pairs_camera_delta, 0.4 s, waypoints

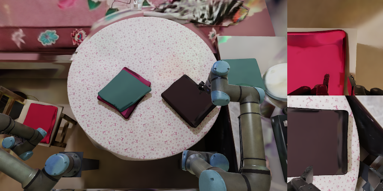R 377 15 1131, 10 45 89, 69 61 -39, 88. L -891 370 1557, 1 19 98, -19 96 -18, 32. Camera 1355, 2 -34 -94

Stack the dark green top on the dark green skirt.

R: position x=-110 y=-62 z=+31 rotation rx=-0.5 ry=+5.1 rz=+21.8 grip=-1 | L: position x=+0 y=-72 z=-114 grip=+56
